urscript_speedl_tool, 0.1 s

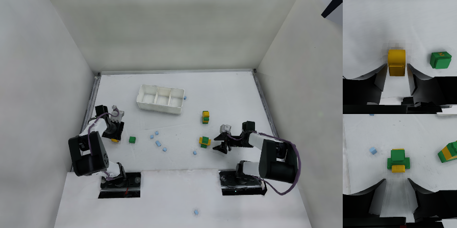R 233 924 359, -88 42 22, 25 3 97, 50. L -334 935 405, 4 96 29, 98 2 -21, 48. Camera 961, -1 86 51, 100 1 0

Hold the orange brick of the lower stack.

speedl(in_tool([-0.008, -0.001, 0.024, 0.00, 0.00, 0.00]), a=5) # right
rq_move(119) # right
speedl(in_tool([0.022, 0.015, -0.097, -0.01, -0.04, -0.04]), a=5) # left
rq_move(125) # left
